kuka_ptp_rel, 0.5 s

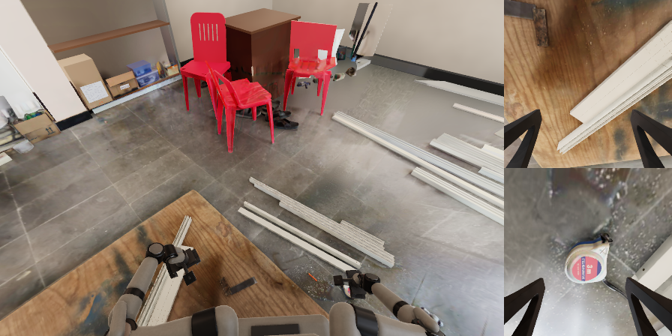R joints -3 78 -30 -103 -15 14 -50, 331 -407 66, 0 0 -100, 100 -9 0, 81. L joints -21 88 -20 -108 -26 -52 -65, 362 391 284, 0 0 -100, -53 85 0, 89. Camera -48 72 1340, 70 1 -71, -1 -100 -3

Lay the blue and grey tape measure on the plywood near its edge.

R: PTP_REL {A1 0.75, A2 -2.02, A3 1.20, A4 4.04, A5 -1.20, A6 -2.47, A7 0.14}
R: GRIP(82.7)
